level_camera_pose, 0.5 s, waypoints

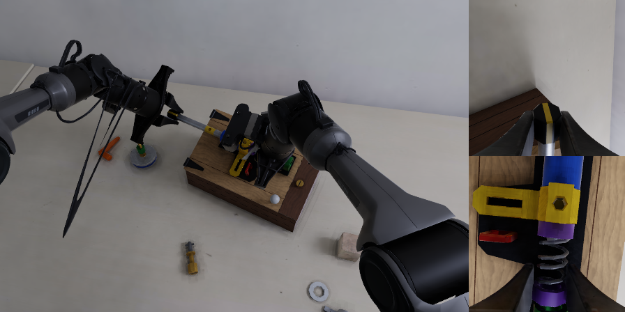R 70 572 429, -6 92 38, 39 -32 86, 23. L -132 574 540, 49 80 35, 40 -56 72, 20. Camera 697, 0 80 60, 100 0 0
R517643357494592538539468586023 L467644385549580535540444572020

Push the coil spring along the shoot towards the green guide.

R517643357494592538539468586000 L469644384548580536540443572000
